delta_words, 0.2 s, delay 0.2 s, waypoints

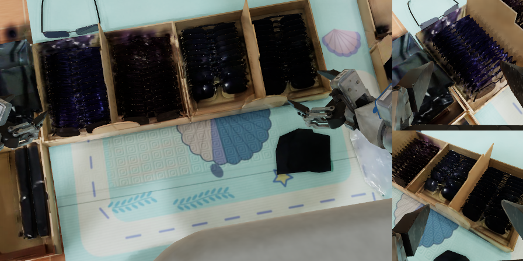R 205 961 294, -54 65 53, 71 2 70, 83. L -324 997 269, 31 69 65, 90 1 -44, 73. Camera 1171, 0 98 21, 100 0 0

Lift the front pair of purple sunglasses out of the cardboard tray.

R left 44 down 3 near 31 tipnear 2 ccw 8 tipright 1 close 9 L right 4 down 17 away 2 tipnear 3 cw 8 tipleft 2 close 11
